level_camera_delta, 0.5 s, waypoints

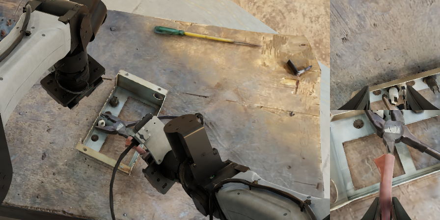R 1 718 268, -53 72 45, 64 0 76, 12. L -142 664 367, -7 100 3, 65 3 76, 36. Camera 759, 5 89 46, 100 -5 0

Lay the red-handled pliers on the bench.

R581477487500501500488 L500501500499499501499
